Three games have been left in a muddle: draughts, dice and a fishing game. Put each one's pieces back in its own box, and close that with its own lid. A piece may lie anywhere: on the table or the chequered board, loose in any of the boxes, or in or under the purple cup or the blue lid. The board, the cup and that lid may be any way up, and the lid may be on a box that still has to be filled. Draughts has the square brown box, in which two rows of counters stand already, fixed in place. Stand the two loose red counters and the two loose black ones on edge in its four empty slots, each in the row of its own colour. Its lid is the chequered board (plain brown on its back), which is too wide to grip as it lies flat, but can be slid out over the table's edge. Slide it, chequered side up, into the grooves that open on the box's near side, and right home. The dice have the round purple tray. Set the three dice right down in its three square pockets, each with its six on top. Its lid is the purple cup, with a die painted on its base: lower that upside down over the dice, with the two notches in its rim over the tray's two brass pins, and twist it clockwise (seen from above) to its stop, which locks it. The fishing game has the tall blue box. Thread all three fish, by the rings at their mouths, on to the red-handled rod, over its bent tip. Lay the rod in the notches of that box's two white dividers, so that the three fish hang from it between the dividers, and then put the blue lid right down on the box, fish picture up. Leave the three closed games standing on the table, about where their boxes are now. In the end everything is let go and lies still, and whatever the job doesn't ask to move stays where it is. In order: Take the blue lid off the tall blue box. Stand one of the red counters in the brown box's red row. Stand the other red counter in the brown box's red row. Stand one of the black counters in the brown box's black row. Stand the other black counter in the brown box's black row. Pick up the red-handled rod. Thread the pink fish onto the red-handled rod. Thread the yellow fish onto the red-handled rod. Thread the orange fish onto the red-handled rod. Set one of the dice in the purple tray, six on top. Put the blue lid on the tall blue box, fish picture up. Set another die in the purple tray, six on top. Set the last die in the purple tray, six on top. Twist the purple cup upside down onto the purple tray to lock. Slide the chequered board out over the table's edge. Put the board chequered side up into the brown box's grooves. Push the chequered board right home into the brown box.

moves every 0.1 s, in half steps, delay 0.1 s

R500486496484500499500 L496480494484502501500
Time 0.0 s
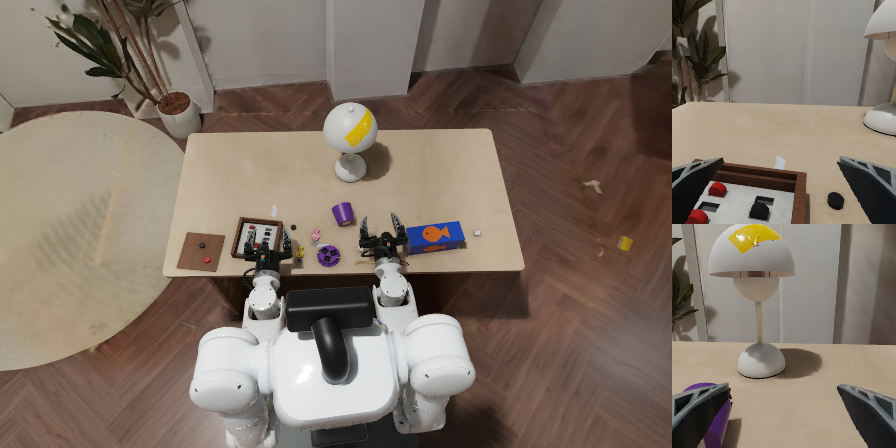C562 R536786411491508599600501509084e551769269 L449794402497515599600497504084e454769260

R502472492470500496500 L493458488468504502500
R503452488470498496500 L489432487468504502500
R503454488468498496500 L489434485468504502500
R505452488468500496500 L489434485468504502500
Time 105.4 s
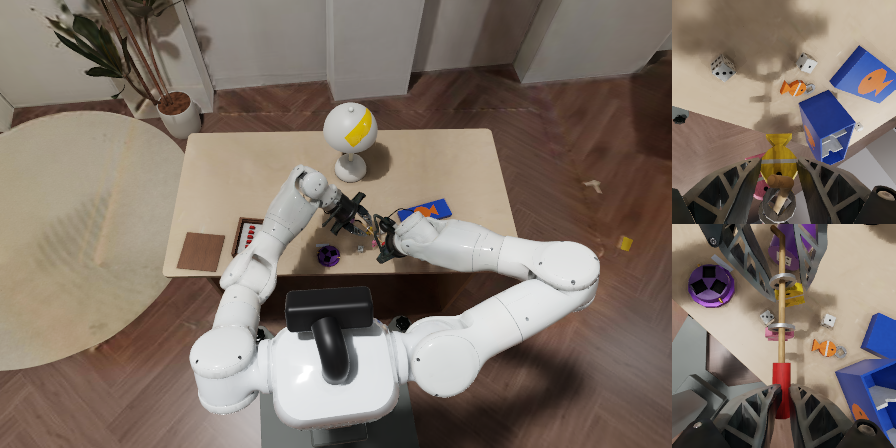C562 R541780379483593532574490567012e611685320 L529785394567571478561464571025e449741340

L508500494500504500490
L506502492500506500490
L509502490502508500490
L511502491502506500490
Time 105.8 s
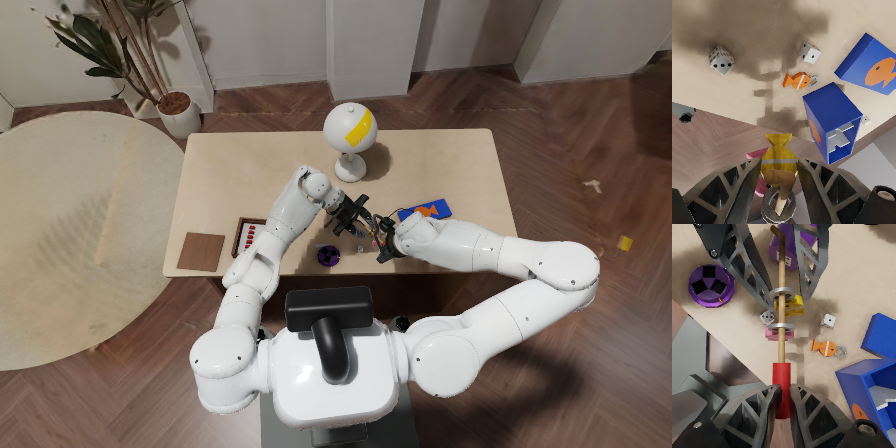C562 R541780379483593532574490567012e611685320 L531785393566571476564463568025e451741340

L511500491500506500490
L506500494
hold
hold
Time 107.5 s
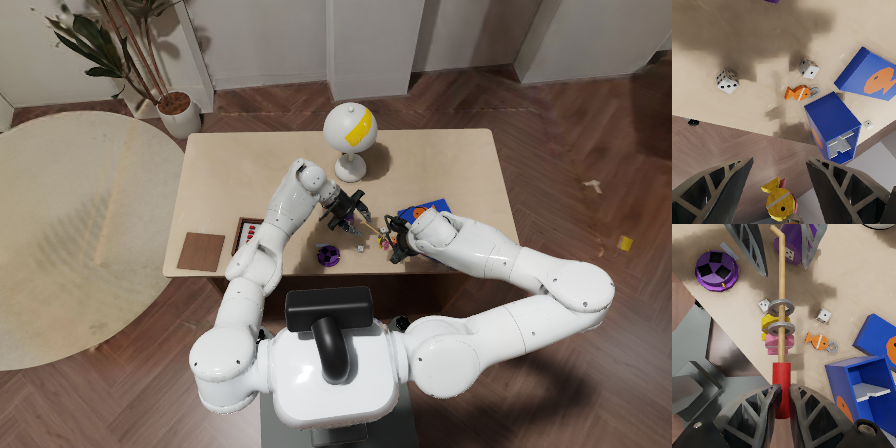C562 R548776378479593529562491578012e617690309 L525786399565571474566464566039e454733345

R552476497500480500490 L448496559
R534484502500490500490 L470494536
R540482500502486502490 L487496523512502499500e508488502
R556476495502472500490 L495504524524510497500
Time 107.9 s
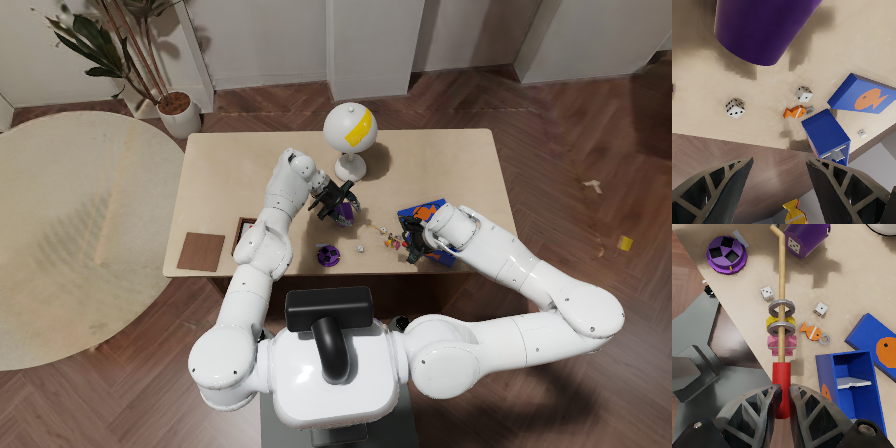C562 R557773377475594525551491586012e620697300 L518786407563574476568463564039e459724349

R548478499500482502490 L501502518518508495500
R548476503502482500490 L508506506520510499500
R558472497502474500490 L518512503528514502500
R548476501502482502490 L516514497522512501500
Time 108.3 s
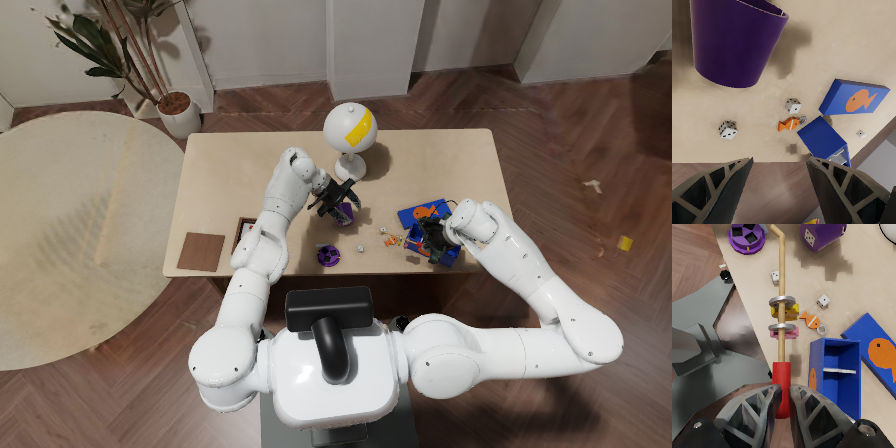C562 R568768375471594519533491594012e621704293 L519787410563576484571452551039e456728347

R550476503502482500490 L518512493522514501500
R560476496500474498490 L518512495528516504500
R552480499500482500490 L516510493520512501500
R552480499500482500490 L516510493520514503500e476504497
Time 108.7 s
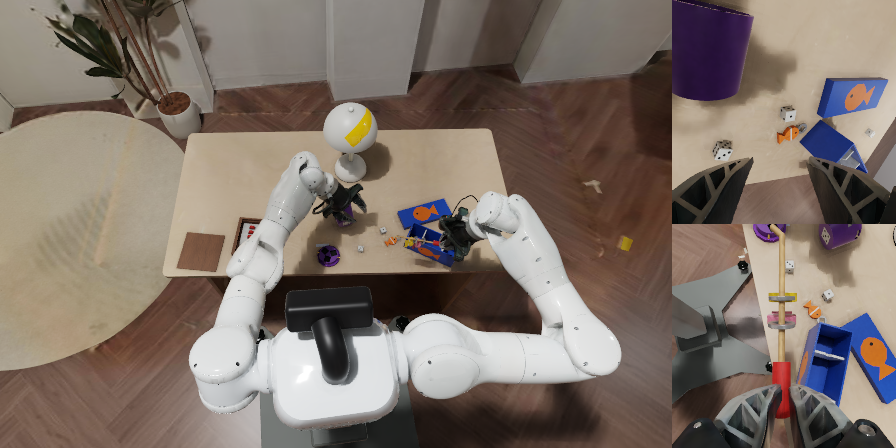C562 R578764375468594515519491598012e621707290 L523789409560579490576446536039e453734345

R560476494500474500490 L516514495526518506500e474502498
R550480499502482500490 L512512493520516507500
R524490503502494498490 L519510491520518505500
R506498502 L522514493528522506500
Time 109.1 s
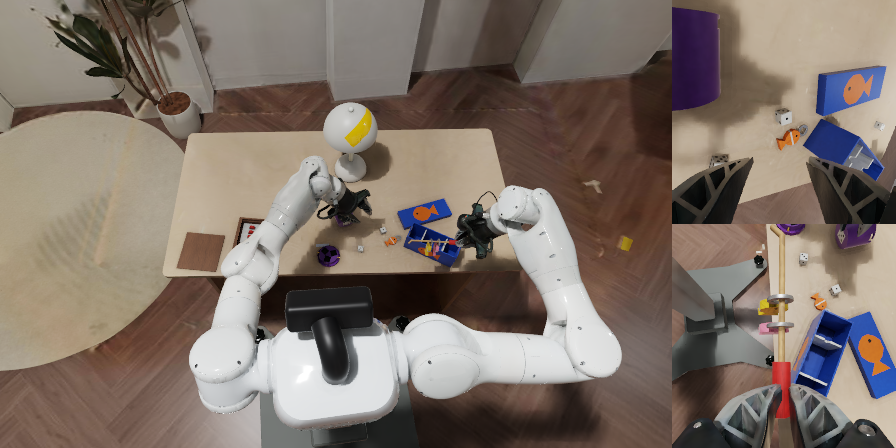C562 R586760374466594510506491599012e621707290 L526791409556583497582445519039e450735344

L529516488530526508500
L527516486528526508500
Re502488500 L527516486526526508500e492492506
Re502486500 L527516486525528510500e493484510
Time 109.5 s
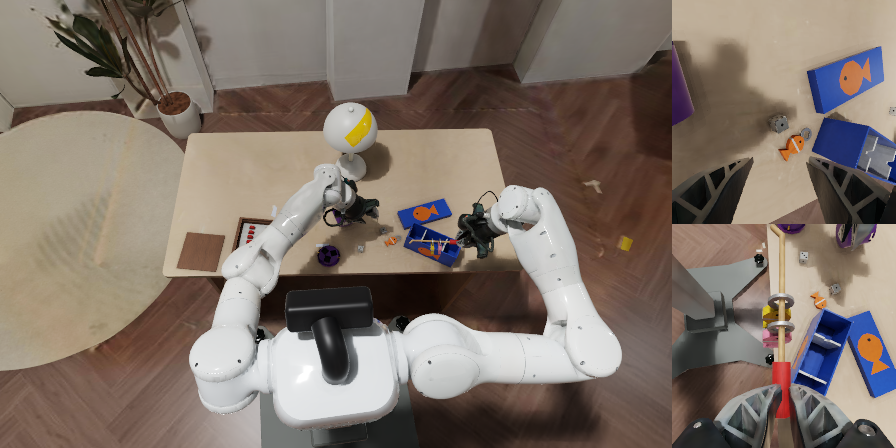C562 R586760374467594511505491599012e621707290 L533794406551586505586449489039e450736343

L518518493527528516500
L527514490525530514500
L531514486523532511500
L531514486523532511500e509472515
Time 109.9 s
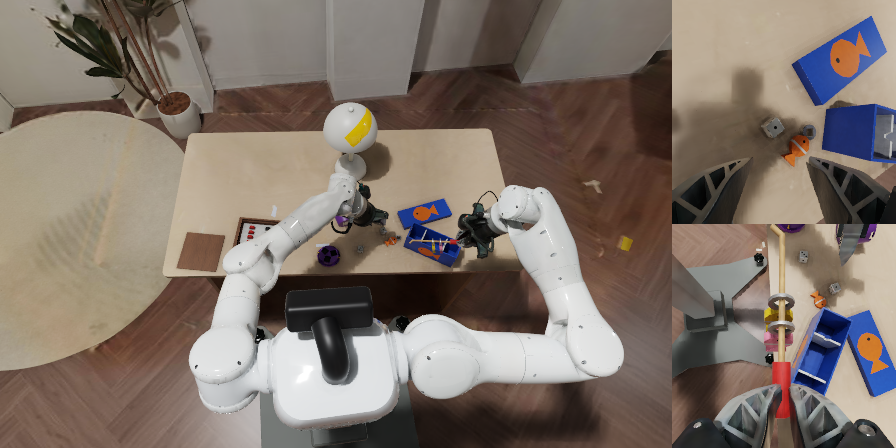C562 R586760374467594510505491599012e621706290 L537798405545589511585461466039e451733345

L529516488521532513500e513462519
L523516491521532515500
L523518491519532515500
L523520489517532515500
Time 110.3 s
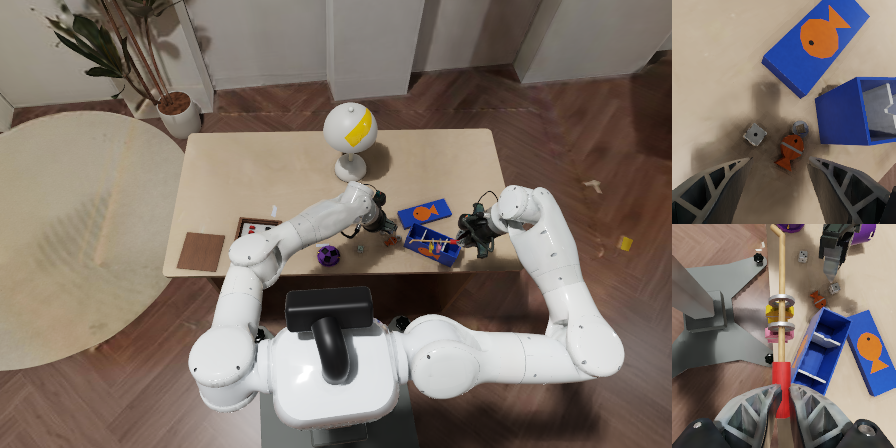C562 R586760374467594511505491599012e621706290 L543801403539591515576477439039e457727347

L525520489517534515500e535460512
L523522491517534515500e539456512
L514522501517534517500
L512522499513530515500
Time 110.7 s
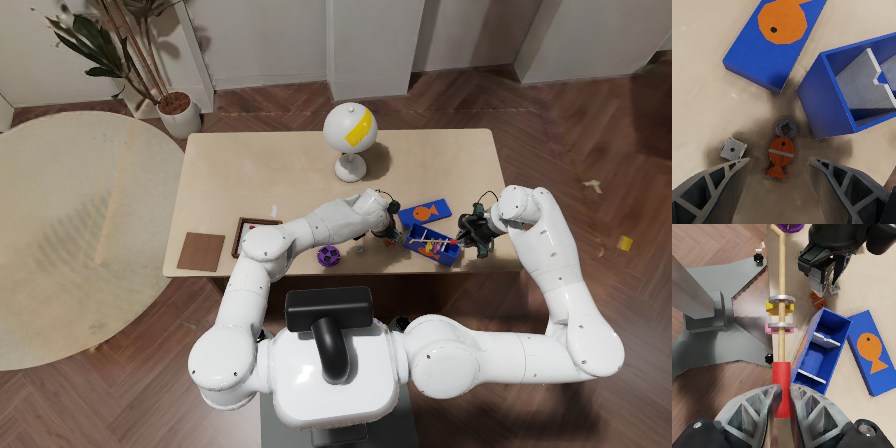C562 R586760374467594511505491599012e621706290 L548805401535592516562490422039e463723349

L508514498509520511500
L504514500506512506500
L504514502504510504500
L502516500502508504500e524484497
